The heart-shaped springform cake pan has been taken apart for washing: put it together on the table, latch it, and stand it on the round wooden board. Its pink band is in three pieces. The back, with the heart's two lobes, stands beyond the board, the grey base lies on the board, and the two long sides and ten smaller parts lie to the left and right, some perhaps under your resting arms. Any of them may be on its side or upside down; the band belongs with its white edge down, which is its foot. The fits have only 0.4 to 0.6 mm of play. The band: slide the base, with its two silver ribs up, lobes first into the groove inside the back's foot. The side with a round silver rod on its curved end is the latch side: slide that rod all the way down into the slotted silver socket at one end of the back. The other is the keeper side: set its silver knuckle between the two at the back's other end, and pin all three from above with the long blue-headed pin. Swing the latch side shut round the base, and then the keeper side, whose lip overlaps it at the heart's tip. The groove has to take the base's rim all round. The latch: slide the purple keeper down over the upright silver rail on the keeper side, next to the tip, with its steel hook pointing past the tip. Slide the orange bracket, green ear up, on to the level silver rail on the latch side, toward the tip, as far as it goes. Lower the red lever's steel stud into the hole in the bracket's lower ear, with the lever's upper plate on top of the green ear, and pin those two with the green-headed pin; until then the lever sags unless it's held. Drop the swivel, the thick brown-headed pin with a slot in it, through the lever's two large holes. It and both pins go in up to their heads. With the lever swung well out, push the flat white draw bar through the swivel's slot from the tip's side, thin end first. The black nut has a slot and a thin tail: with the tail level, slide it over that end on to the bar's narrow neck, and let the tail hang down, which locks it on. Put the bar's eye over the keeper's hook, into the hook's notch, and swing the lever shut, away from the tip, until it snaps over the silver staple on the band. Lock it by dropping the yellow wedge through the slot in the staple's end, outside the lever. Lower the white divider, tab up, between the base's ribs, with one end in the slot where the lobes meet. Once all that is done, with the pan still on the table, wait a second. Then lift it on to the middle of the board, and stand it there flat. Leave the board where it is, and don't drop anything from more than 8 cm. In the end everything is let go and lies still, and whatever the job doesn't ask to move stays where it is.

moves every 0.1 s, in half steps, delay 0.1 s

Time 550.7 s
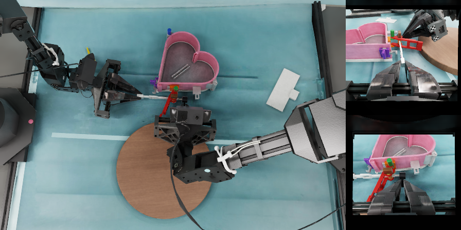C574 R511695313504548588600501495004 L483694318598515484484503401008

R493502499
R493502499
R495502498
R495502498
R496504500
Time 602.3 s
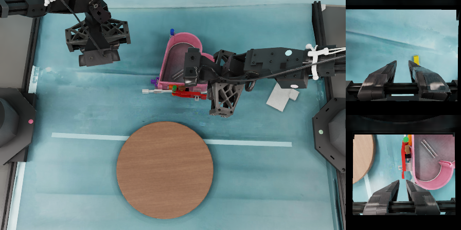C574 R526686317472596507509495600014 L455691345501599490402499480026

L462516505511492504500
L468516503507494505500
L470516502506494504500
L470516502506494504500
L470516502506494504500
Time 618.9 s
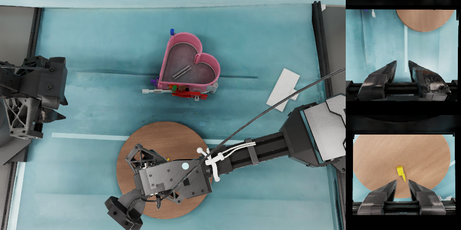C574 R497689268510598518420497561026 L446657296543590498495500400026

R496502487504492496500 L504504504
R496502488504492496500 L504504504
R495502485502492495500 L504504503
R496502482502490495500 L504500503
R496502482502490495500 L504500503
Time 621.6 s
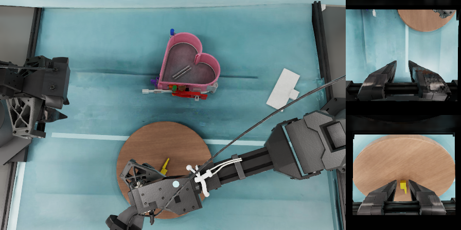C574 R496696264512597522414499552026 L446658297542591499496501400026

R505506511
R505502511
R505500511
R505500511
R504500509
R504500509
R504500509
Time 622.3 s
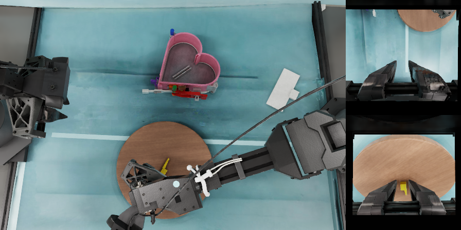C574 R496697264512597522414499551026 L446657297542591499496501400026

R503502510
R502500508
R502500508
R501500506
R500500504
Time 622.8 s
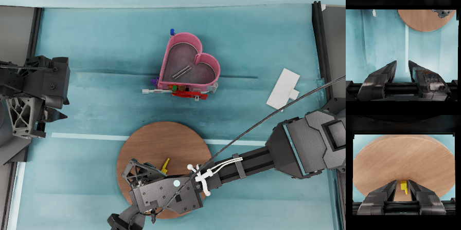C574 R497697264512597522415499552026 L446657297542591499496501400026

R500500504
R498500505
hold
R500502504
hold
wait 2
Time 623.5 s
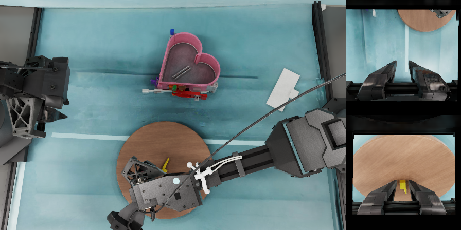C574 R497697265513597522415499553026 L446657297542591499496501400026

R501500497500500500474
R501500497500500500474
R499500498500500500487
R499500498500500500489
R499500498500500500489
R499500498500500500489
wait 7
R499482498
R501466497
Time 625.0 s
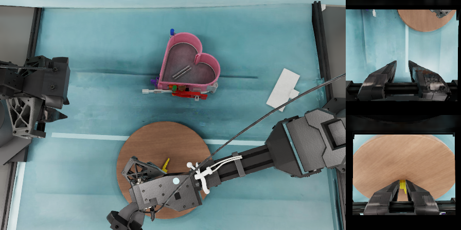C574 R497697265513597522415499553012 L446657297542591499496501400026

R499452498
R497440495
R499446507497502513490 L507504501496498496539
R502456517496504520490 L516508501490494489539
R509460531494510532490 L530518501487488482525
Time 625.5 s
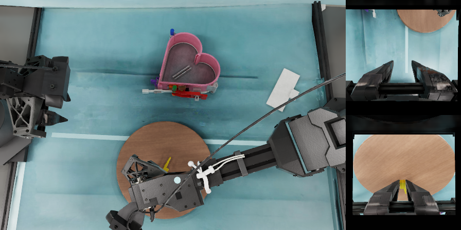C574 R497692266513597522416499554012 L447657297544590498496500400049

R515464544493514539490 L537528502482484478506
R518464549491516545490 L548536503479482472500
R522468549488516544490 L555540506477478471500
R522470545487516545490 L562544507479476470500
R522472545486516543490 L566546507480474470500
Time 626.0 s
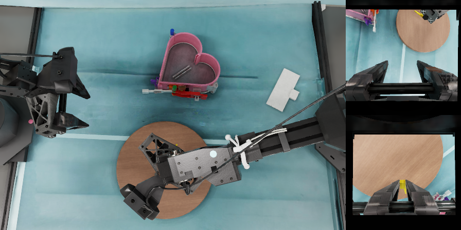C574 R501688275487598516426480565012 L458662298562578493508485401064

R514478529490510530490 L543534505487482479500
R513482527491510527490 L543534505491482482500
R519484529488512530490 L552540505493480481500
R514482524491508527490 L544536503495482485500
R515482530489510528490 L545536500500482487500
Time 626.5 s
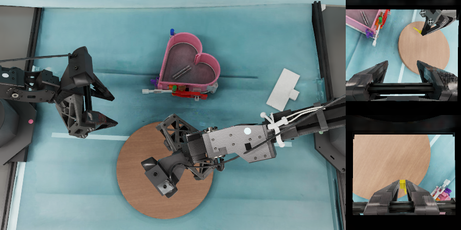C574 R503685282466593511439470573012 L471669300576565498520474406064

R518486531486512530490 L554538504505478484500
R515486526488510526490 L543532501507482487500
R516486528487512527490 L546532502513480487500
R520486530484514530490 L558530504519476484500
R514488524488510526490 L547520501515482486500
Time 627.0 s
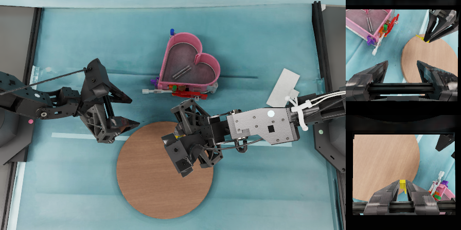C574 R506683289449586506453466581012 L482678302581557515533477409064

R516488528487512527490 L546516502520480486500
R521488530484514530490 L553518507524476486500
R523486538479516535490 L559520502530474485500
R523486542479518538490 L556518501534474483500
R523486542476518537490 L547514501531474482500
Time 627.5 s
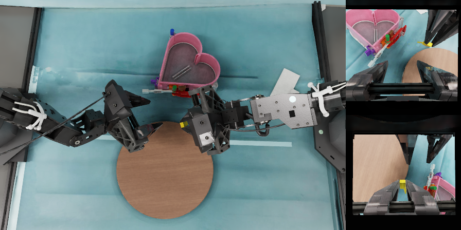C574 R509680296431572503470467590012 L494685305580545540549490413064

R524488539476518537490 L538512501530476483500
R526490538476516537490 L529504499522482487500
R528488538476516537490 L521498496515486490500
R527488540475518535490 L511492495508494494500
R526490538474516533490 L504486494504498496500
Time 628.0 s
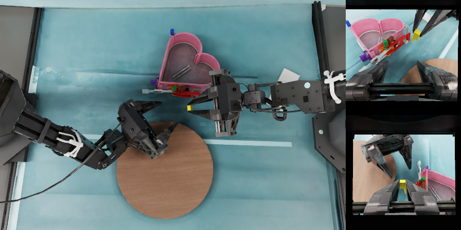C574 R513677306414551503491479597012 L502689306575530559562501421064

R521496523484510521490 L500484491
R521504521484508517490 L501484488
R521510516483508515490 L499486489
R522512518485508514490 L501484488
R521514514487506511490 L501484493
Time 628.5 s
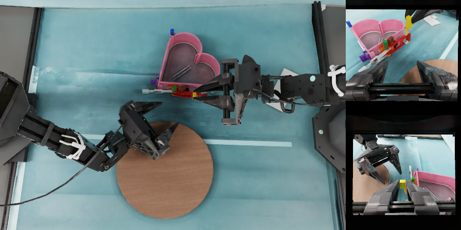C574 R516673313405532506503493600012 L502689306575529560562502422064

R519514511488506508490 L500488496
R517516507489504505490 L497492499
R516516505490504503490
R515522499493502499490
R512526492
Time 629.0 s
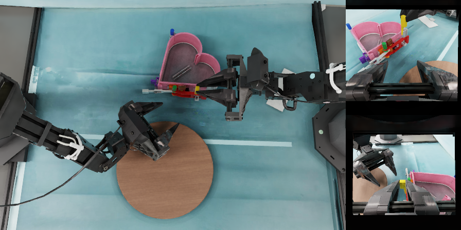C574 R517673316404526507507498600012 L502688305575528560562501421064

R512528487
R512526487
R512522487
R510518488
R511518490
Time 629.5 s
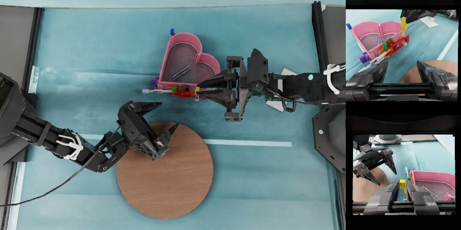C574 R517674316404525508508500600012 L502688305575528560562501421064

R511518490
R510518488
R507514492
R504508496
R504506498
hold
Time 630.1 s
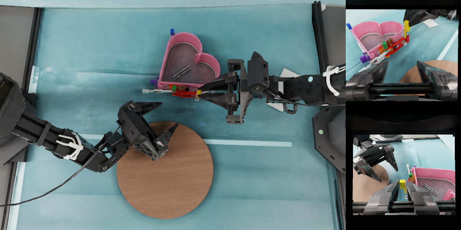C574 R518676314404527507507500600012 L502688305575528560562501421064

hold
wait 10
R500504500501500502490
R502510499503498501490
R503514501
R502514504503498501490
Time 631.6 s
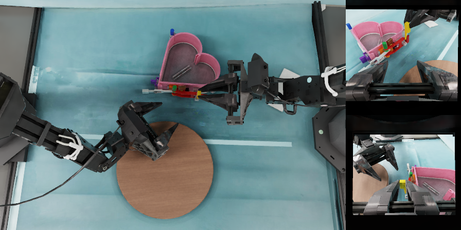C574 R519677314404526506506499600012 L502688305575528560562501421064

R502514508
R501514511
R501508511
R500504509
R499500507
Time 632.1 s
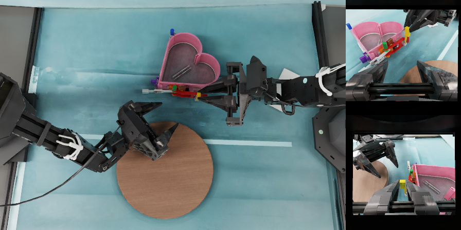C574 R519680314404526505505499600012 L502688305575528560562501421064

R499498507
R499498507
R499498507
R501500506
R497498504
hold
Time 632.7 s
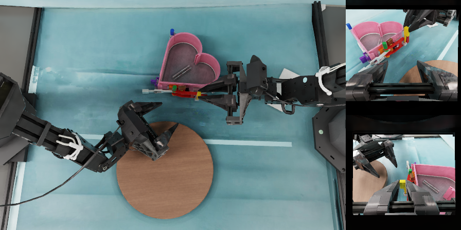C574 R519680315404526506506498600012 L502688305575528560562501421064

hold
hold
R500500500
R502502499
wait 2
R502504499
R502506499
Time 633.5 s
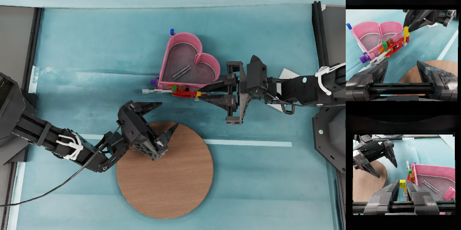C574 R519680315404526506505498600012 L502688305575528560562501421064

R500506500
R500506500
R502506499
hold
hold
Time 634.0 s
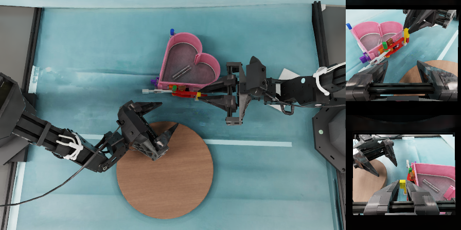C574 R519681315404526506505498600012 L502688305575528560562501421064

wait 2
R501506502502498499490
R499510503
R502516504
R500518504
R500516504
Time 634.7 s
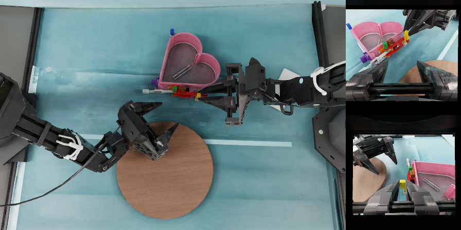C574 R519684315404526505505498600012 L502688305575528560562501421064

R497516504
R497516504
R497516504
R497512504
R499506503
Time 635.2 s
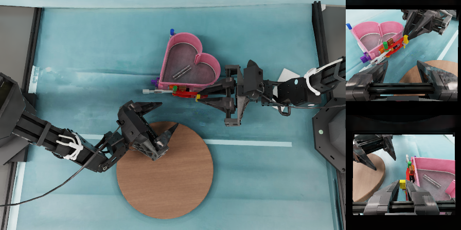C574 R519687316404527505505497600012 L502688305575528560562501421064

hold
R499504503
R499504503
R499504503
R499504503
R499504503
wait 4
R500502500500500500514
R500502500499500498509
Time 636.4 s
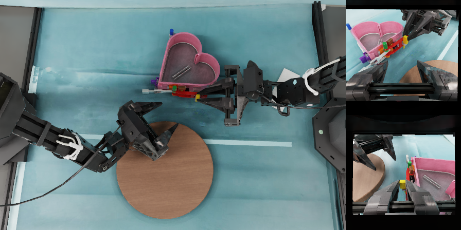C574 R519687316403526505504497600013 L502688305575528560562501421064

R501504502499500498506
hold
hold
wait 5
R516496501
R531492500
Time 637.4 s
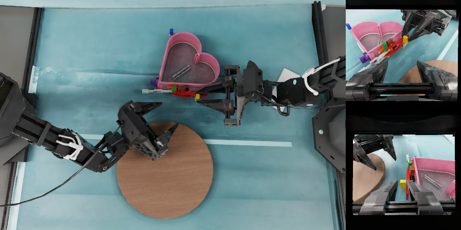C574 R519688316403526505504496600021 L502688305575528560562501421064

R548488498
R554478496
R535456512505504502500
R515442526512508501500
R515434553517518494500
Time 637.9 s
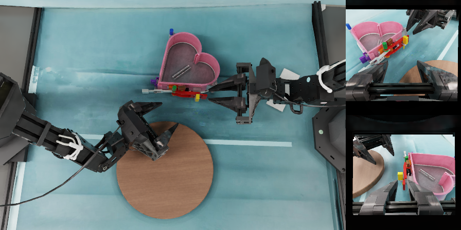C574 R527685318404528507506495600021 L502688305575528560562501421064

R522434572520526486500
R533446580515530477521
R536458576511530472521
R523470551507520483511
R529482544504518480500
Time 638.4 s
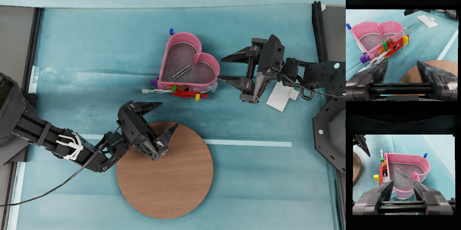C574 R533676332414542528523484596041 L502688305575528560562501421064

R537488547501520475500
R550494547496524470500
R556498541493524468500
R559506529488522468500
R562510521486520467500
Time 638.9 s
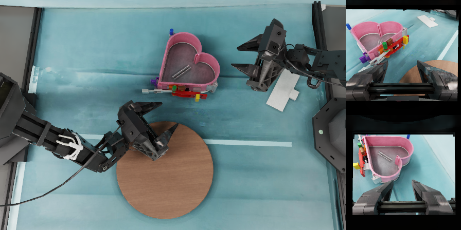C574 R546678341434565539535481592041 L502688305575528560562501421064

R564514511484518468500
R564516504483516466500
R566518494481514467500
R567518487479514468500
R568516479478514469500
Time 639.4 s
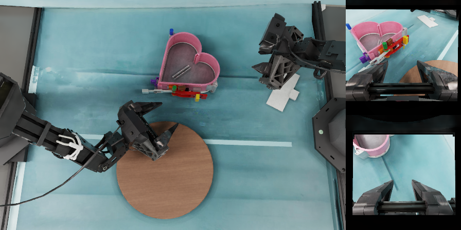C574 R560685341458584535541484590041 L502688305575528560562501421064

R568516475476512470500
R541506484486506480500
R539506480485506483500
R548508471480506479500
R538506477485504483500
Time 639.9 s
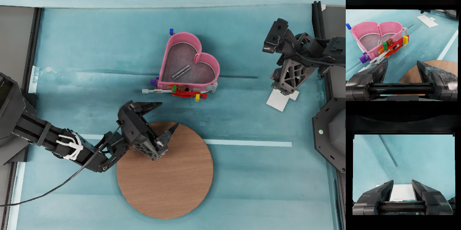C574 R574689335480595522546489588041 L502688305575528560562501421064

R538506474485504483500
R539508471485504483500
R541508470484502481500
R528506479489500487500
R525508479490500489500
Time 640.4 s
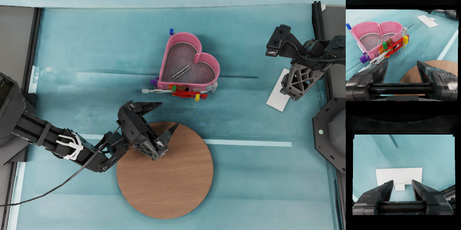C574 R583691330494599510548494588041 L502688305575528560562501421064

R525508479490502489500
R527508478488500490500
R523508479490500489500
R518508487494500492500
R515508486495500494500
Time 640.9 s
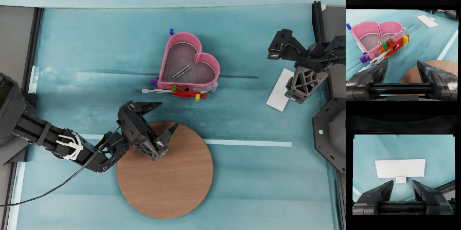C574 R587692327500600504549496587041 L502688305575528560562501421064

R517508485492500493500
R519508484492500493500
R519510484492500493500
R515508486495500494500
R511506490496500496500
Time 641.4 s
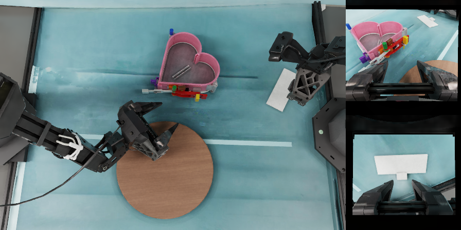C574 R589693325504600501549498587041 L502688305575528560562501421064

R507506492
R505506493
R505504493
R505504493
R505504493
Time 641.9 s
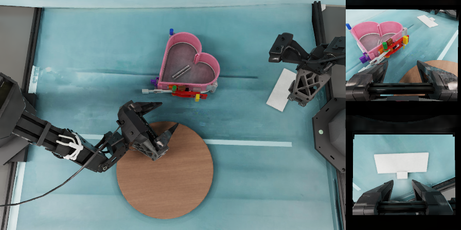C574 R589693324505600500550498587041 L502688305575528560562501421064

R503502496
hold
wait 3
R502512499
R502524499
R500522500
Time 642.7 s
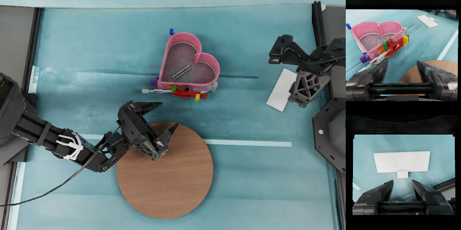C574 R590695324505600499550498587041 L502688305575528560562501421064

R503520501
R503518501
R502514499
R500510500
R501510502
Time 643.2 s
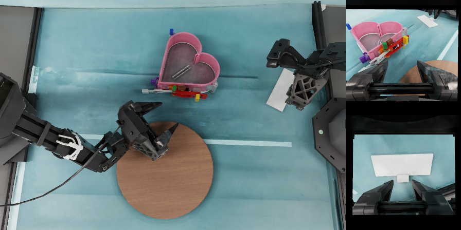C574 R590699324505600499549499587041 L502688305575528560562501421064

R503512501
R503512501
R503512501
R503512501
R500508500
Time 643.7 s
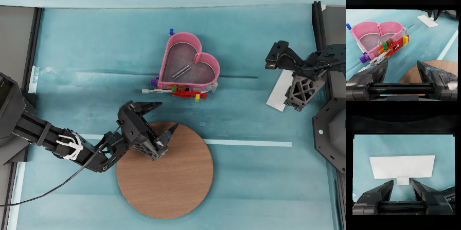C574 R590701324505600499549499587041 L502688305575528560562501421064

R502504499
hold
hold
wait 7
R499500503500500500460
R499498503500500500460
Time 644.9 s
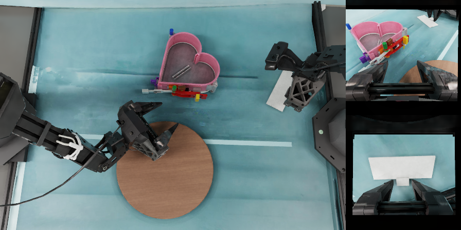C574 R590702324505600499549498587034 L502688305575528560562501421064

R500500500500500500474
R500500500500500500474
R500500500500500500474
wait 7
R500482500 L511492490496504497500
R500466500 L519486479494510496500
R496450502 L531478464490516494500
R490444507 L538472456487520493500
